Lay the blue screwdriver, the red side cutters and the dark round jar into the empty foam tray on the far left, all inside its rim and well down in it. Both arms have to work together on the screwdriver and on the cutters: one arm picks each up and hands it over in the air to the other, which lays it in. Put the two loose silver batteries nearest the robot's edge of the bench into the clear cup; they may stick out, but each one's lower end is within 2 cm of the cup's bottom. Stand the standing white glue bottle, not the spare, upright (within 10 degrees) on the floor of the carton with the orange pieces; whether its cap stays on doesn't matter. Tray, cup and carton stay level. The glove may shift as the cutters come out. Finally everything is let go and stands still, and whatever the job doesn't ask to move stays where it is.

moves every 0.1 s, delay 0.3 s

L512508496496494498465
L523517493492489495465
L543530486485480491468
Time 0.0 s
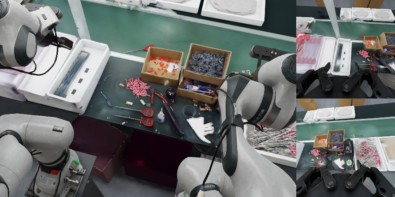C558 R591690380509587548596504474089e543643236 L415690425512588547598498478089e401642274

L557540482479474488478
L566546480476470487488
L569548480474468486500
L571548480474468486500
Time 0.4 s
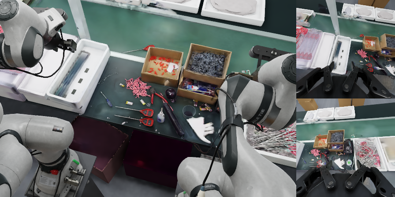C558 R591690380509587548596504474089e543643236 L421695422512590541599492490062e402641275

L573546480473467485500
L574544481473467485500
L576543482473467485500
L577543483473467485500
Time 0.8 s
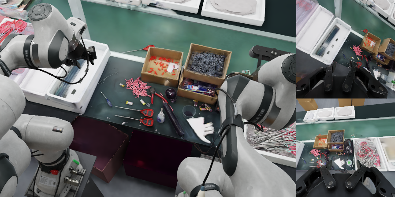C558 R591690380509587548596504474089e543643236 L440710416514596524595480524054e407633283

L577543485474467485500
L577544486474467485500
L577545486474467486500
L577547486474467486500
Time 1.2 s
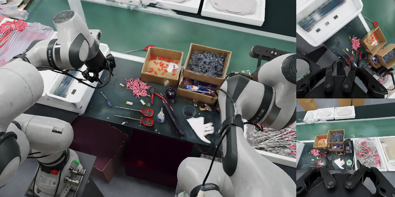C558 R591690380509587548596504474089e543643236 L460724408525597504578478559054e410625296

L576549486474467486500
L570550488478471488500
L565552490481475491500
L557553492487484495500
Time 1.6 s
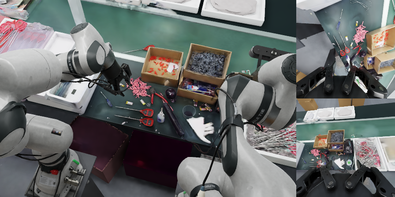C558 R591690380509587548596504474089e543643236 L481737402540591491551486585054e413618314

L553553493492491498500
L547550496496496499500
L542547498
L530533501
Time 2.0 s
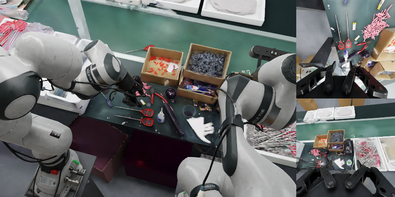C558 R591690380509587548596504474089e543643236 L497751397551585486529498596054e419615335

L520521504
L512509506
L509502506503499499500
L507499506503499499500
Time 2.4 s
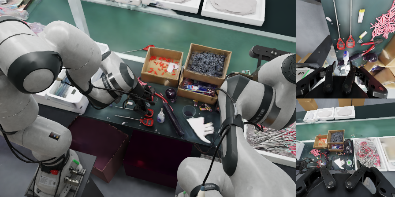C558 R591690380509587548596504474089e543643236 L507764395551584483527502596054e426618351

L506498504503500499500
L505499502
L503500501
hold
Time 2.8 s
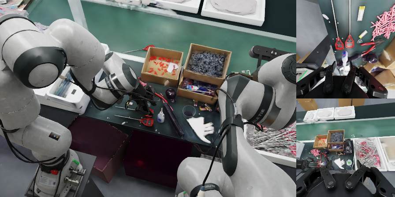C558 R591690380509587548596504474089e543643236 L508765396552584484527502596054e427619355

hold
hold
hold
hold
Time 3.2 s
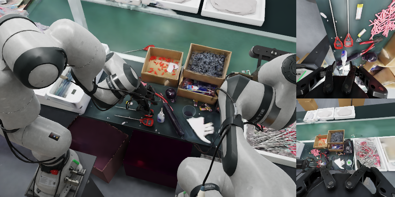C558 R591690380509587548596504474089e543643236 L509765397552584485527500596054e428619355

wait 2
L504507499
L509514498
L514523496
L518529494
L520532494
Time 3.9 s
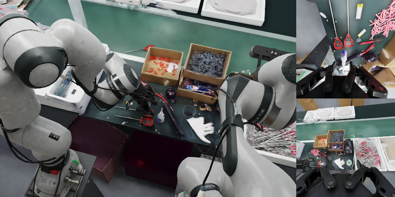C558 R591690380509587548596504474089e543643236 L509766397552584486527500596054e428620356

L521533495
L521531497
L520528498
L515519500
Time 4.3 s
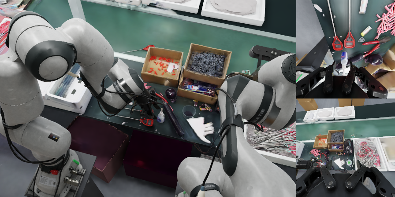C558 R591690380509587548596504474089e543643236 L513773394552584486527500596054e433623364

L510511502
L506504503
L503499504
L502498503
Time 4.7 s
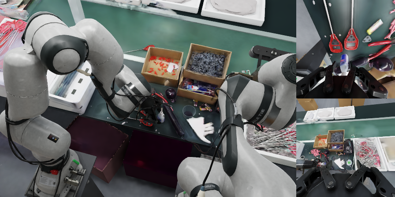C558 R591690380509587548596504474089e543643236 L518781393552584485527501596054e438629372

L500498501
hold
L498499500
L498499500
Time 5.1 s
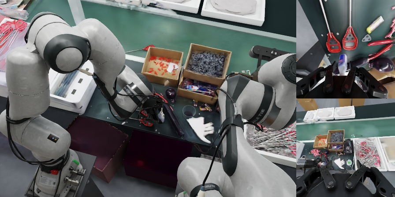C558 R591690380509587548596504474089e543643236 L519781394552584485527500596054e439630373

L498499500500500500460
L498499500500500500460
L498499500500500500460
L498499500500500500460
L498499499500500500469
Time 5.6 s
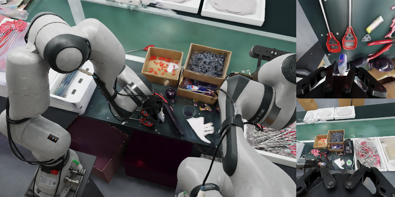C558 R591690380509587548596504474089e543643236 L519781394552584485527500596046e439630373

L498499499500500500471
L498499499500500500471
L499499499500500500471
hold
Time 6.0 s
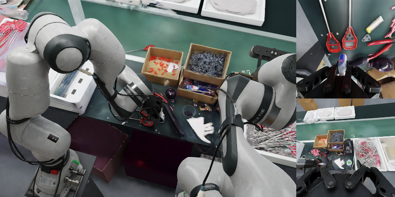C558 R591690380509587548596504474089e543643236 L519781394552584485527500596029e439630373

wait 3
L500485500
L501472500
L501448499
L501428496
L500419505498502500490
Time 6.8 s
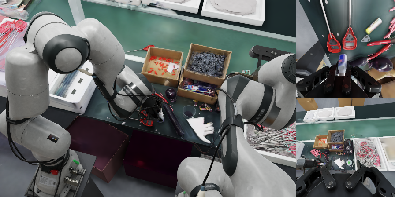C558 R591690380509587548596504474089e543643236 L519780394552584486527499596029e438629371

L498417515499503501490
L497441540499508502490
L498466560498512503490
L503489576497515503490
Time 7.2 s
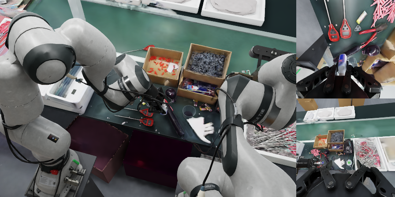C558 R591690380509587548596504474089e543643236 L522762397554583486529498596029e431621359

L510504586496516503490
L518512591495516502490
L522516592495517502490
L524518593495517502490
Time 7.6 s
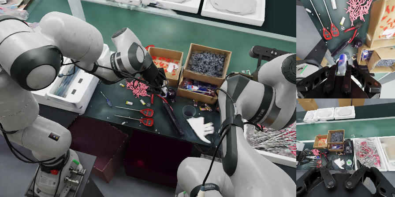C558 R591690380509587548596504474089e543643236 L521746412551584482541495591029e426619355

L524517595495517502490
L520526587496515502490
L517535578497514502490
L511550556497509502490
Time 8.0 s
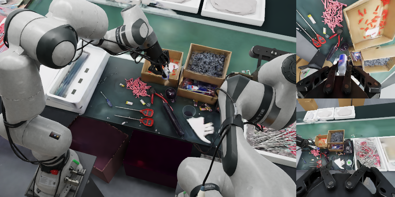C558 R591690380509587548596504474089e543643236 L524746436546584472556497582029e430628375

L508561537497506502490
L504567521498503502490
L501568513499503502490
L500561511
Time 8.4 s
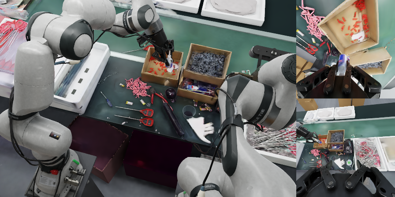C558 R591690380509587548596504474089e543643236 L528752455543584466566498575029e435643391

L499555513
L498545513
L498539514502500502490
L497531513502500503490
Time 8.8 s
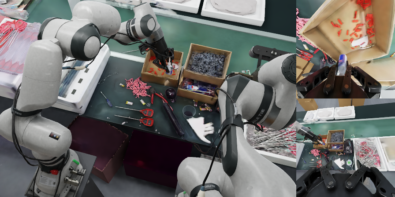C558 R591690380509587548596504474089e543643236 L529768456542582462567500574029e438653398

L497526513502500503490
L497521512502500503490
L497518511502500502490
L496516511502500502490
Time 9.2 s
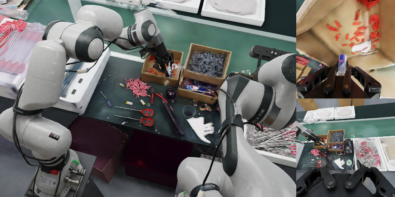C558 R591690380509587548596504474089e543643236 L530775457542582462567500574029e439658401

L496516511502500502490
L496516510502500502490
L496516510502500502490
L496514508
L498510506
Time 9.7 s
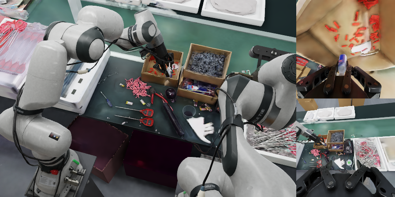C558 R591690380509587548596504474089e543643236 L530776457542582462567500574029e440659401

L499504504
L500500502
hold
hold
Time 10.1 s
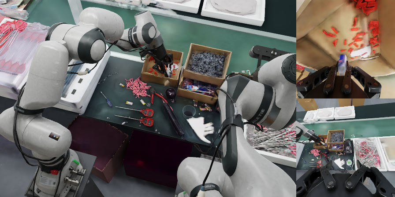C558 R591690380509587548596504474089e543643236 L529780459541584463568499573029e440661402

hold
L499500499499499501526
L499500499499500501526
L499500499500500501526
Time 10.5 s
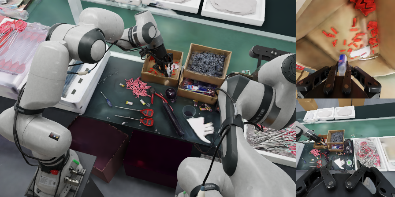C558 R591690380509587548596504474089e543643236 L529780460541584463568499574029e440661402

L500499499499500500517
L500498499499500500508
L501497499
L500497498
